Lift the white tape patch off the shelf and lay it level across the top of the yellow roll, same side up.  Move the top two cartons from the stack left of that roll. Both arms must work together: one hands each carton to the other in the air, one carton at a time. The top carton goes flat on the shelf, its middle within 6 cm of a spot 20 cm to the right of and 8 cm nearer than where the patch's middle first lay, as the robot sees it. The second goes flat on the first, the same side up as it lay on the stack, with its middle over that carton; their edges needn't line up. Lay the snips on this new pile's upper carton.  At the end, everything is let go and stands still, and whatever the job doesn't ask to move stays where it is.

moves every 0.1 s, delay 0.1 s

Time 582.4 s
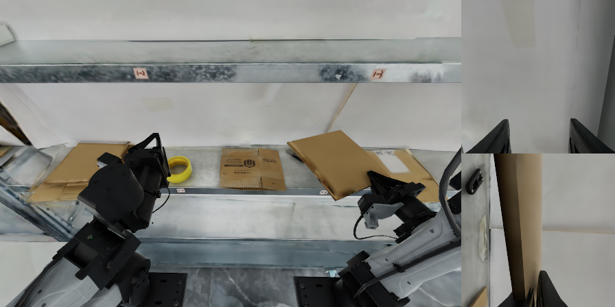C545 R596611333472499596503400500006 L452583340497498600498400498043

R526507495501505500495 L489505504
R525509494500504501495 L490505503499503498500
R529510494500505503495 L486504503499502498500
R537511493501506501495 L480504503499500498500
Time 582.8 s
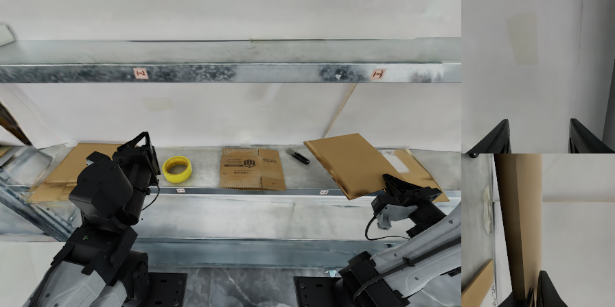C545 R608613333479499598500400499006 L445583341494498600498400498043

R525510494500504502495 L489504503
R525511493500504504495 L489503502499502498500
R529511493500504503495 L485502501
R537515491500505504495 L478499500500500498500
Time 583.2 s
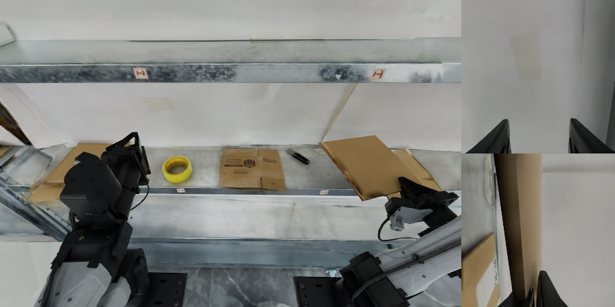C545 R617616332484498599500400498006 L439583341492499600499400499043

R525510492500503504495 L487500501
R524511492500503504495 L489498500500503498500
R528512492500503503495 L485496498500502498500
R536515490500505503495 L478495497
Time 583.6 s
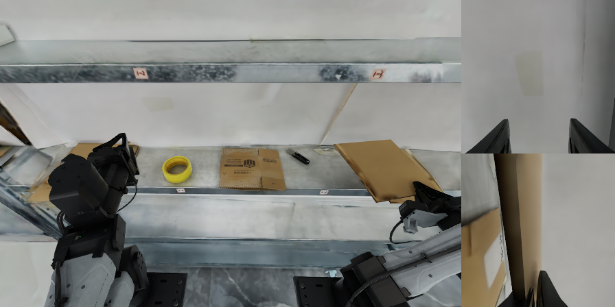C545 R629619331490498599500400498006 L432584341489501599498400501043

R525512491500504503495 L486493498501502498500
R524514491500503504495 L488492497501503498500
R529515492500504503495 L484491494501503499500
R537517491500505503495 L476490492501501499500
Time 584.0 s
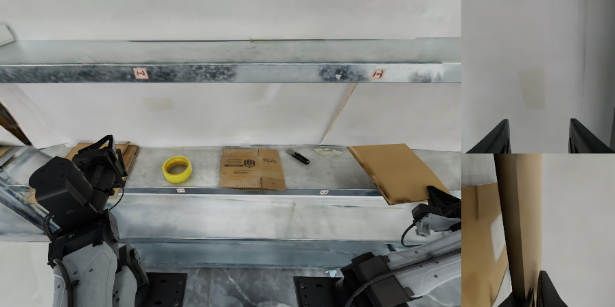C545 R639623329494498600500400498006 L424584340486502599497400501043

R525514491500504503495 L486492495501503499500
R525515492500504503495 L487493493501504499500
R526516492500504503495 L482492490501503499500
R528518492500505503495 L478491488500501499500
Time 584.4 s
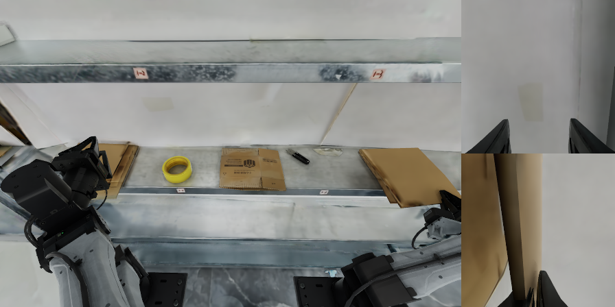C545 R651627328498497600500400497006 L415583336483502599496400502043

R521515492500504504495 L487492492500503499500
R511515496500503504495 L497493496501504500500
R504516499500502503495 L501494499502504501500
R500515499500502504495 L501494499
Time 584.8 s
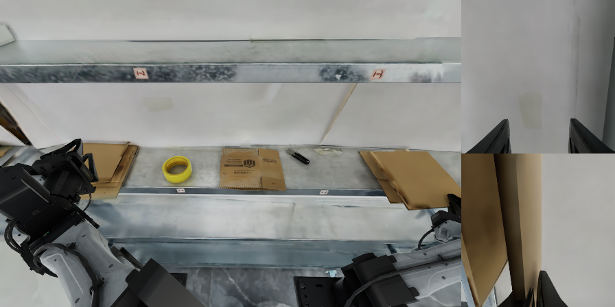C545 R655630328500497600499400497006 L413582335486502599496400502043

R499515500500501504495 L499496499
R499514500499501504495 L498497499
R499515501499501504495 L498497499
R498512501 L498497499
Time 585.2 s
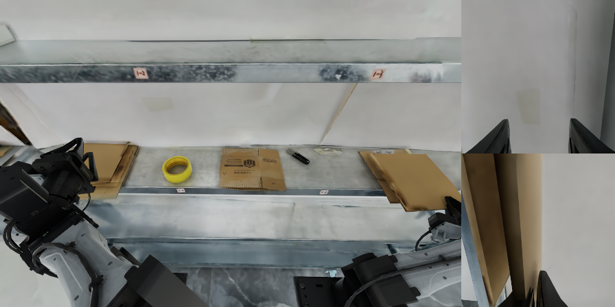C545 R656633328501497600502400497006 L413582335487502599496400501043

R498512502 L498497499
R497512503 L499497499
R497513504 L499498500
R496513503
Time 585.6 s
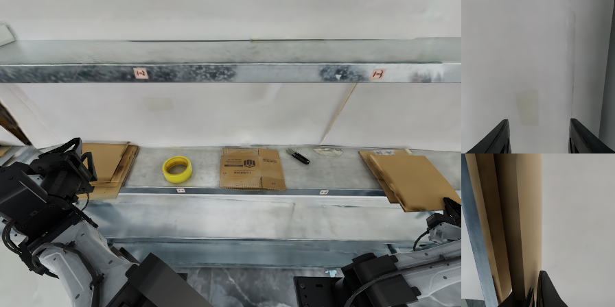C545 R656635328502497600502400497006 L413581335487501599496400501043

R496510502
R496508501
R496506501
R496506501
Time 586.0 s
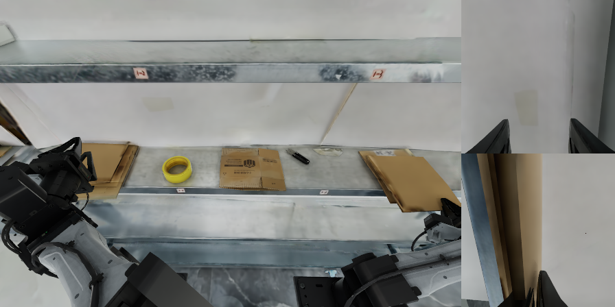C545 R656636329502497600502400497006 L413581335487501599496400501043

R496506501
R496506500
R496505500
R497503500
R497502500
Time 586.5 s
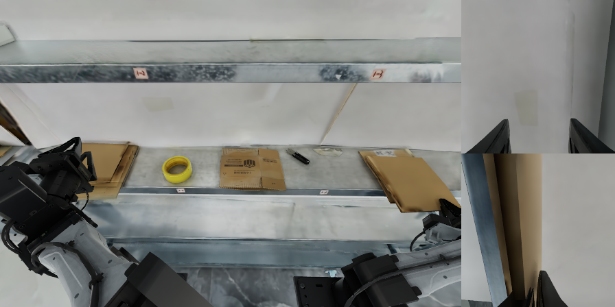C545 R656637329502498600503400497006 L413581335487501599496400501043

R498502500
R498502500500500500540
R498502500500500500540
R498501500500500501526
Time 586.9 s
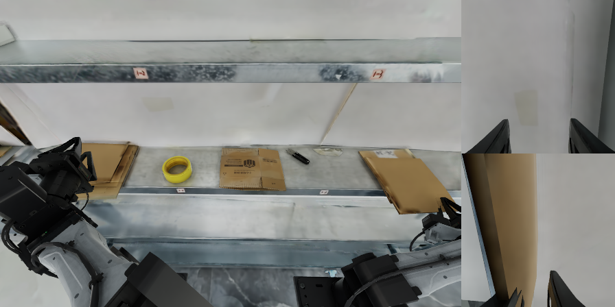C545 R655638329502497600502400497045 L413581335487501599496400501043

R498501500
R498501499
hold
hold
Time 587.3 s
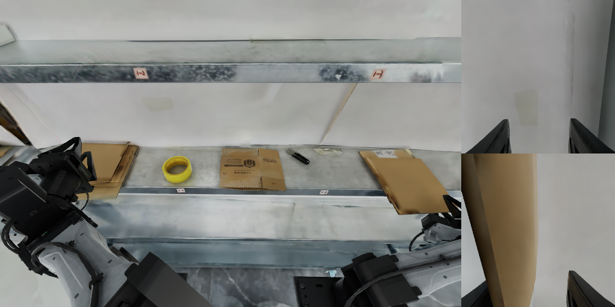C545 R655638329502498600503400497046 L413581335487501599496400501043

R501500498
R503499496
R508500487500504500500
R515500477500507500500
R520499466500510500500
R524500457500513500500
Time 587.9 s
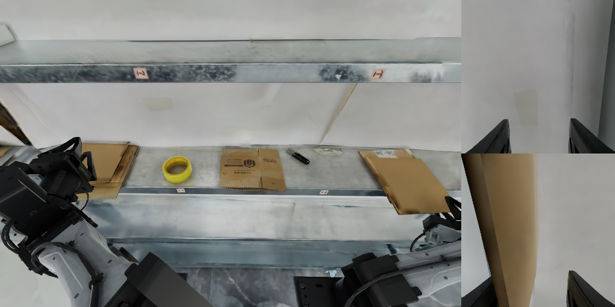C545 R657638325506498600502400497046 L413581335487501599496400501043

R517500468500509500500
R504487476500507506500
R494475481499505511500
R484459489499504514500
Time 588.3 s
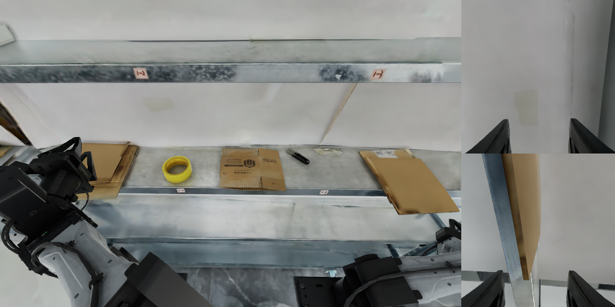C545 R656638316515501599520402498046 L413581335487501599496400501043

R484441495498504508500
R479451507497502507500
R476466516495501508500
R478479519495500506500
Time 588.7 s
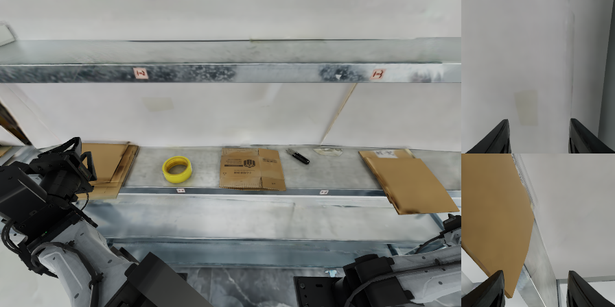C545 R648627319516507598537407500046 L413581335487501599496400501043

R477484522494499505500
R476487523494499506500
R476488524494499507500
R475489525493498507500
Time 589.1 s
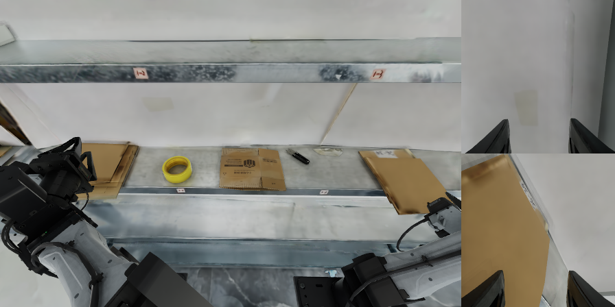C545 R639626326512514598547412507046 L413581335487501599496400501043

R474490524492499510500
R474490524493499509500
R473490524493498509500
R472493524492498511500
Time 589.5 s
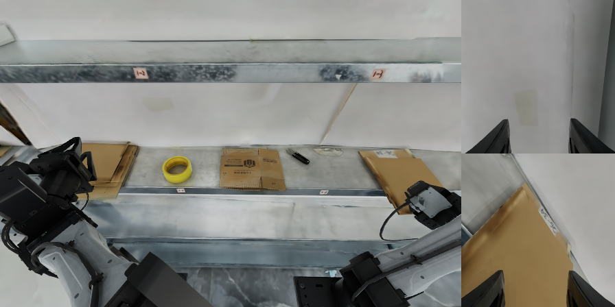C545 R627626336503526596560422519046 L413581335487501599496400501043

R472493523492498511500
R472492523492498510500
R471492523492499511500
R471492523493499511500
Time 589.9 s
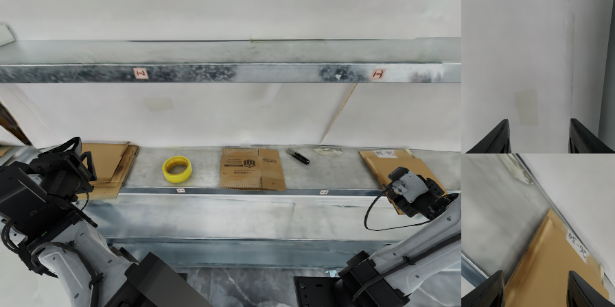C545 R617627343495535594567432529046 L413581335487501599496400501043

R471492522492499511500
R469493522492499512500
R471491523493499511500
R472488524493499511500
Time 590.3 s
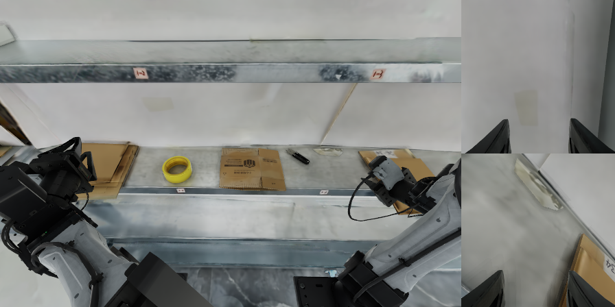C545 R602630351483545587576449541046 L413581335487501599496400501043

R473487525493499511500
R476483527494499510500
R476482529495499510500
R474483529495499510500
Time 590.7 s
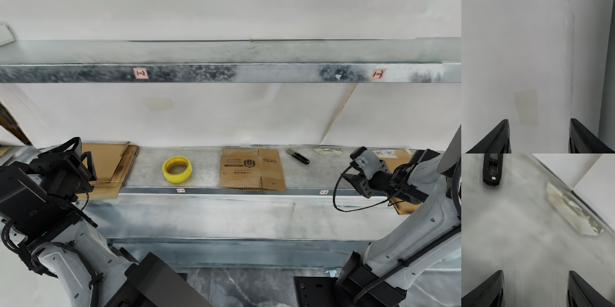C545 R592630357474552582579463549046 L413581335487501599496400501043

R473484528494498511500
R471487527493499512500
R470489527493499512500
R471492525492499512500
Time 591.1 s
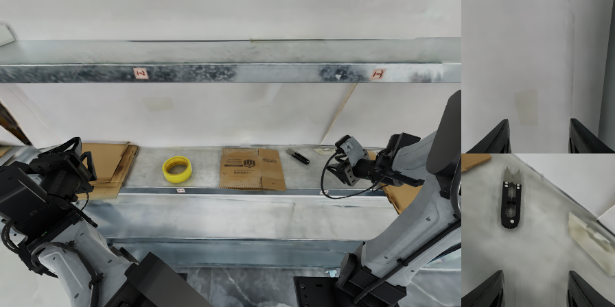C545 R580629364464555575580477555046 L413581335487501599496400501043

R482492519494500510500
R486491518496501508500
R487490517497500507500
R485490516497499507500
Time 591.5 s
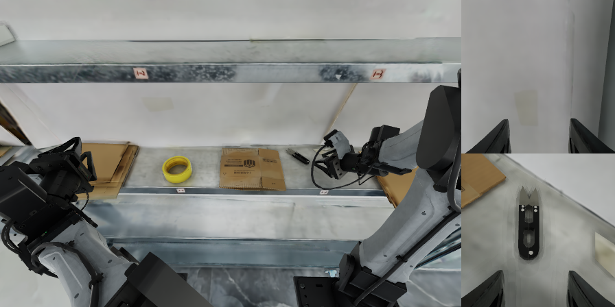C545 R572630368457558569581490558046 L413581335487501599496400501043

R488489515498499506500
R490489514499500505500
R492488513500500504500
R493489512500500504500
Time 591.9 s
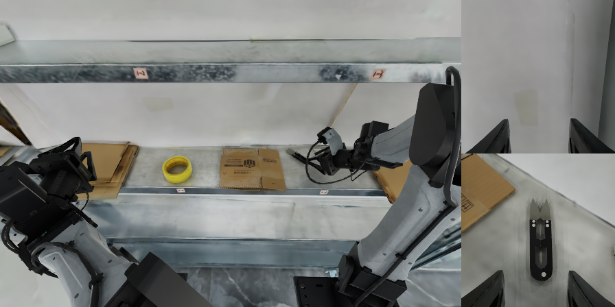C545 R568630370454558567581496559046 L413581335487501599496400501043

R495489512500500504500
R494489512500499504500
R494489512500499503500
R496488511502499502500
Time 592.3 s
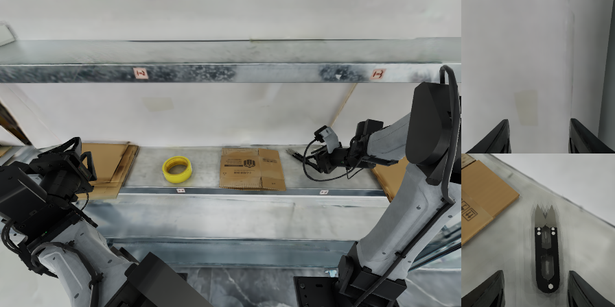C545 R566630372452559565581500559046 L413581335487501599496400501043

R498488509502499502500
R500489508
R501488508503500501500
R501488508503499501500
